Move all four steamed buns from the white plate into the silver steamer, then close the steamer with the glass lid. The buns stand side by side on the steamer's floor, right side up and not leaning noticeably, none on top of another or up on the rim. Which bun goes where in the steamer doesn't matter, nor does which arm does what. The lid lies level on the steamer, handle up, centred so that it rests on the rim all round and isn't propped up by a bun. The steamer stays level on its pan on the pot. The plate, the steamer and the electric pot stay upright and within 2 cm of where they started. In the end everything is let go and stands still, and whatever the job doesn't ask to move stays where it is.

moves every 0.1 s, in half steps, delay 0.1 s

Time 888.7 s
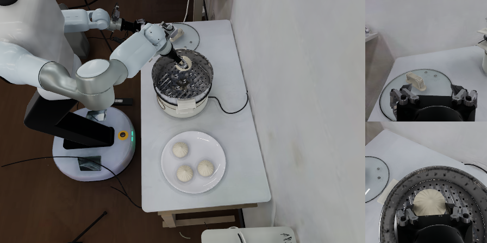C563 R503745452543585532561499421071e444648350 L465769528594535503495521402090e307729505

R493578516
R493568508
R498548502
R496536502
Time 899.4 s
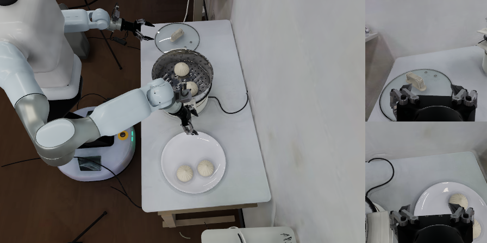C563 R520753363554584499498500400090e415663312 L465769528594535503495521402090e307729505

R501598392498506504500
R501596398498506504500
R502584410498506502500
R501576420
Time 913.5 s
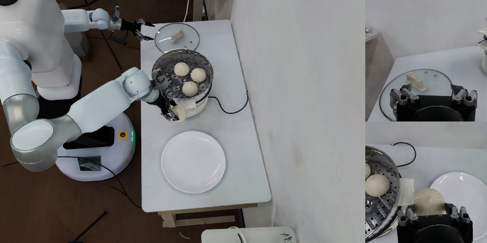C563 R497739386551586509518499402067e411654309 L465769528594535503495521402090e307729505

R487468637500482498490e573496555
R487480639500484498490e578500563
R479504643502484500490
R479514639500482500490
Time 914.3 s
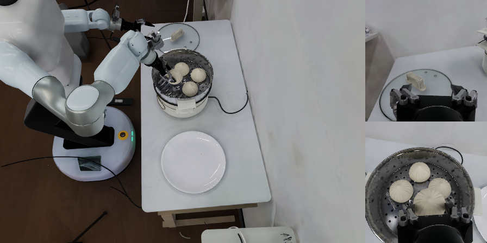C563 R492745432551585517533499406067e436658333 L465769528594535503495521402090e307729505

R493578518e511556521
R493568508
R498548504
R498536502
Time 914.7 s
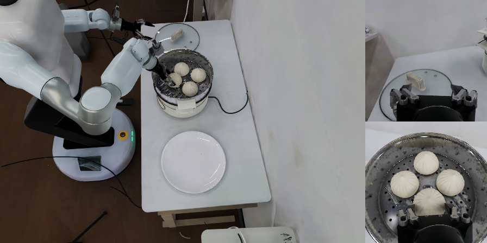C563 R492758434550585517533499406067e438665338 L465769528594535503495521402090e307729505

R500518504500500500524
R500508502500500500524
R500502502500500500519
R500502500500500500505
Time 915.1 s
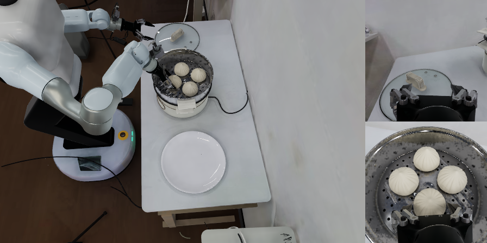C563 R492760434550585517533499406090e438667338 L465769528594535503495521402090e307729504

hold
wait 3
R500472502 L520500507493482508500
R502444502 L541498513487466513500
R505410492 L558482504485464509500e570542473
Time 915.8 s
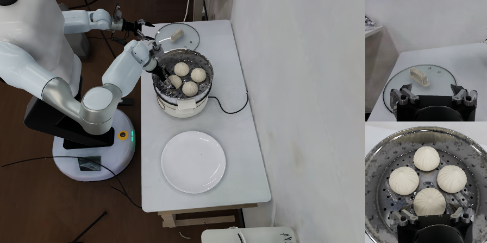C563 R491755434549586516533499406090e438664337 L468771531590542513507516402090e312732501

R505396478 L558484508487462511500e581540481
R506406438500504498500e460470437 L548490503489470511500
R504422404500506498500e437480416 L544486499490476505500
R502454376502514498500 L528492502492482503500e548516495
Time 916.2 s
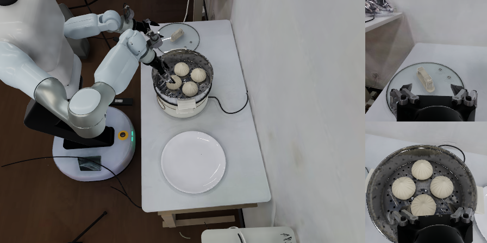C563 R491740427549586516533498406090e433659330 L476770533582550529528511404090e325739495

R503472366502518498500 L520496499494490504500e531508518
R497490362500518500500 L516500503498492504500
R499494362500518500500 L516500503498490504500
R497498366500518500500 L520502503496488506500e535498582
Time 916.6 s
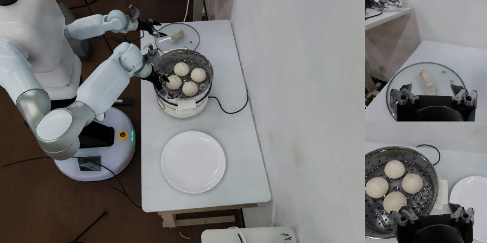C563 R490735399551585511522499403090e415657312 L480769534576554536538507408090e335741498

R497496367500520500500 L526502506495484508500
R496498383500516500500 L534502508493478510500
R497498398500514498500 L538506508491474509500
R497498420500512500500 L539512517491470511500
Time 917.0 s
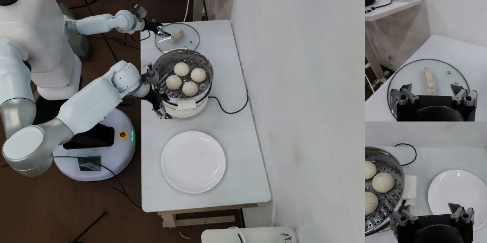C563 R490735378552585506513499401090e401658303 L484771536567560543551506414090e345742507

R496498438500508500500 L533526514487466513500e604506475
R500496466 L523512510491480507500e561502486
R499498484 L512502501
R500498496
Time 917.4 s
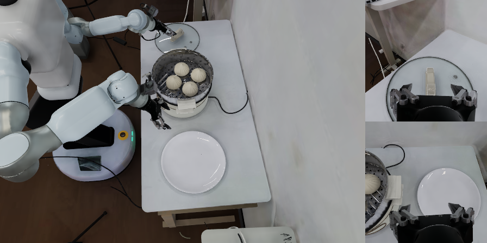C563 R490735369552585504508499400090e394658300 L489773539554567550564504424090e360743504

hold
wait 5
L517522513500502498463
L534542528500502498463
L533550540502500502474e526484558
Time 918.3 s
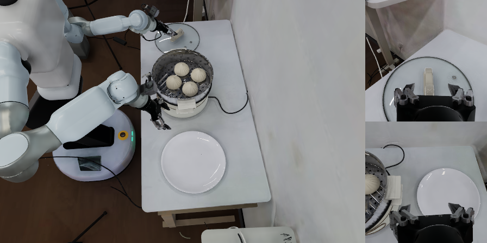C563 R490735368552585504508499400090e393658300 L492776540556567549564503423070e361742506

L534546534502500502492e530480564
L526536530
L521530519
L509516513502500500460e512486537
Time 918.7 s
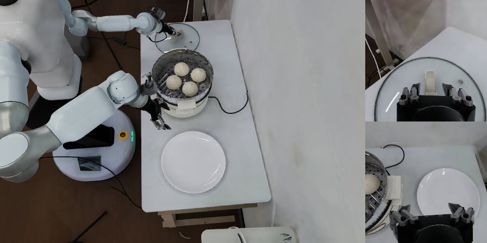C563 R490735368552585504508499400090e393658300 L498786547555568549564504423053e366739516

L502504506502500500460e505484542
L502498502502500500460
L502498500500500500478
L502500500500500500481e503490522
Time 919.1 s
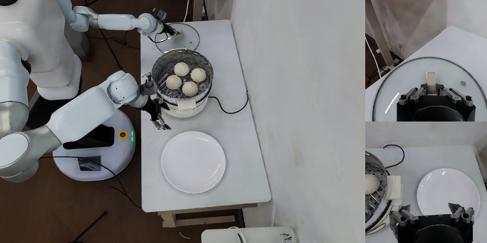C563 R490735368552585504508499400090e393658300 L499786548555567550564504424020e367737521

L500500500500500500481e504488528
L500484500502502500481
L500470500
L502452502
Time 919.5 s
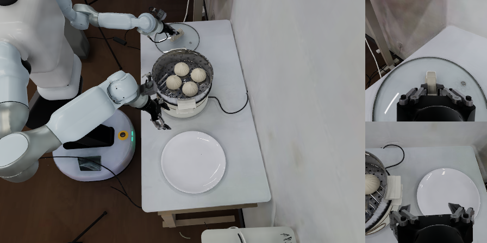C563 R490735368552585504508499400090e393658300 L498785547554568549563505423020e368736524

L506438506e510482537
L508434505e513476545
L510434505
L508460499
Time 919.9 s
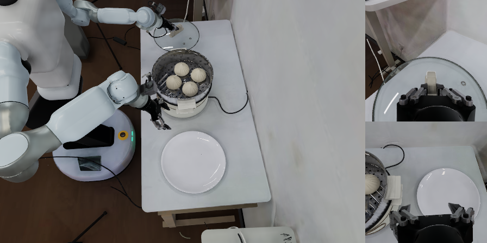C563 R490735368552585503508499400090e393658300 L498775547554568549564505423020e369734527

L506480502
L502490504
L502490504
L504492504
L502492504
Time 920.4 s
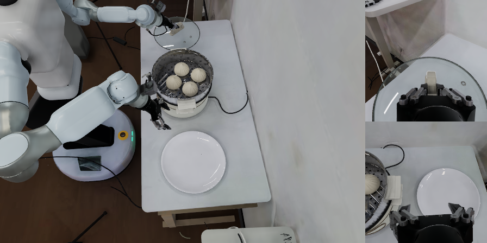C563 R490735368552585504508499400090e393658300 L498774547555568549564505423020e369734528

L504492502
L502496500
hold
hold
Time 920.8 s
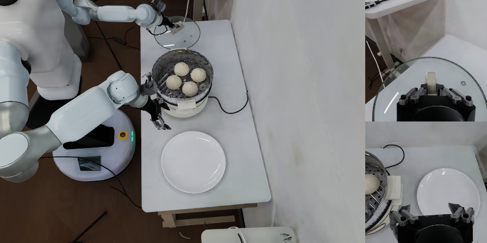C563 R490735368552585504508499400090e393658300 L499773548555567550564504423020e369733530

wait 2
L501474484500510500490
L504448468500520500490
L505420454500530498490e492466560
L504410446500534498490e495454576
L508392442502540498490
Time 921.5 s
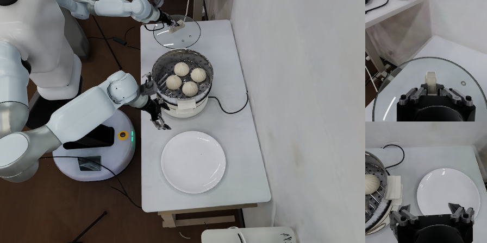C563 R490735368552585504508499400090e393658300 L499760539563568537548504412020e369726540

L510386433500544498490
L510380435500542496490e523384614
L508380438504542496490e527360614
L509394424504544496490
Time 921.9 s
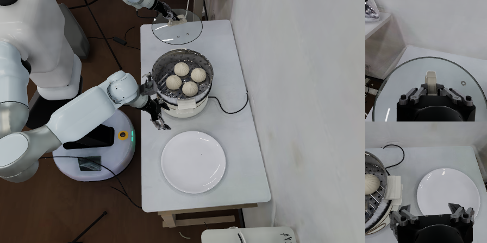C563 R490735368552585504508499400090e393658300 L500737523572568515517503402020e372708557

L510408412504544498490
L511432394502544498490e545386543
L513446389502542498490
L512468381502542500490
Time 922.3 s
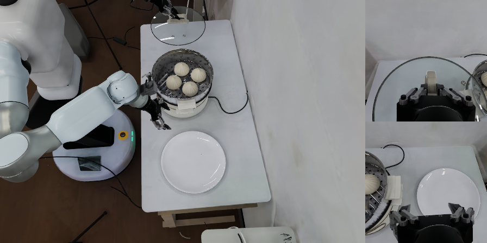C563 R490735368552585503508499400090e393658300 L501724505574568494489504401020e379687568

L514478379500542498490
L516492383502542498490
L514502379502542500490e567446482
L514504377502528500490
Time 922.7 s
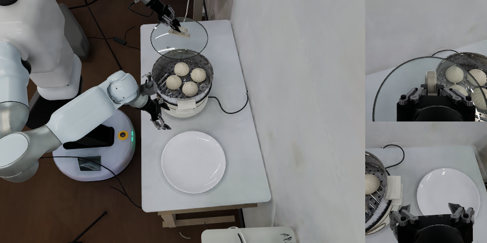C563 R490735368552585503508499400090e393658300 L502721478568567471458504409020e391675567

L518504377500514498490
L512506375498508500490
L512508383e584498435
L512504403e572486441
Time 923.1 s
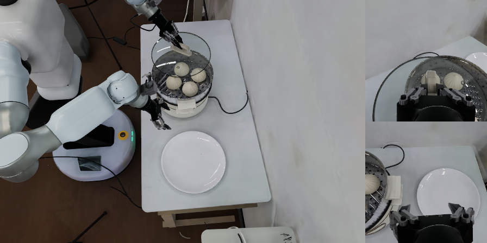C563 R490735368552585504508499400090e393658300 L504723453564568464448504414020e407674557

L511502419
L510502443
L507502452e534476468
L508500476e521474483
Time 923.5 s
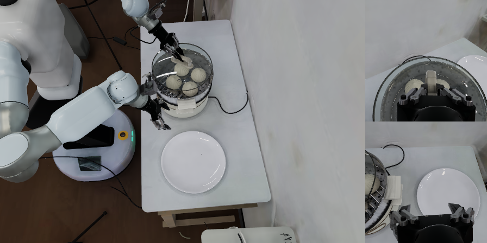C563 R490735368552585504508499400090e393658300 L505724437564568464448504415020e418673547

L508496495
L506498502
L504498500
L504496500
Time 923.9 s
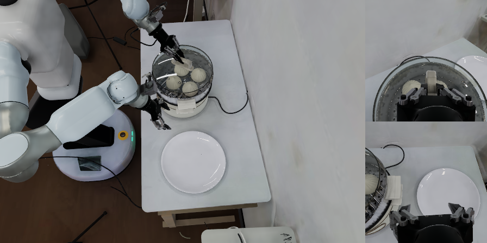C563 R490735368552585504508499400090e393658300 L505724436564568464448504415020e420670546

L504496498
L504496498
L504496498
hold
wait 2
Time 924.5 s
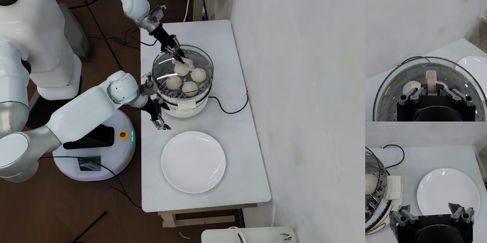C563 R490735368552585504508499400090e393658300 L506724436565568464448504414020e420670545

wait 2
L498514500
L496526502
L494538504
L494540504e502482502
L496534504e504474500
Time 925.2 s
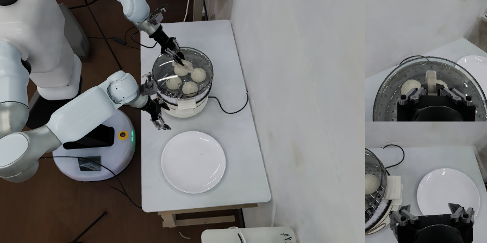C563 R490735368552585504508499400090e393658300 L505729435565567463448503414020e420671545

L499526508
L500520504
L500518502
L498516500500500500540e504482498
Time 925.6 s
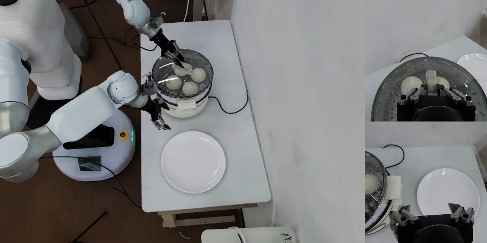C563 R490735368552585504508499400090e393658300 L505732436565567464448504414020e421668545

L498510500500500500540e506476498
L496508504504500500540
L492516503502500502540
L490516503502500504531
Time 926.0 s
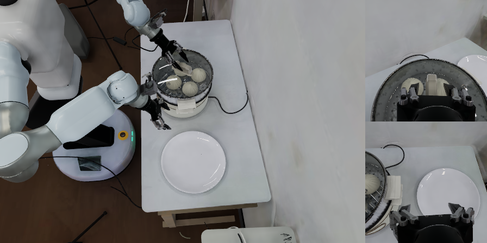C563 R490735368552585503508499400090e393658300 L506731435566566464449504414071e422666545

L492516505502500504518
L496512504502500502506
L496508504
L498504502
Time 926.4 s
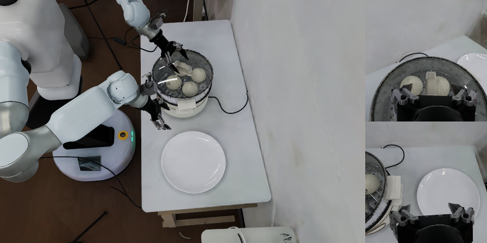C563 R490735368552585503508499400090e393658300 L505733435565567464449504414089e421666545

hold
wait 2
L488484505
L477466511
L468444522
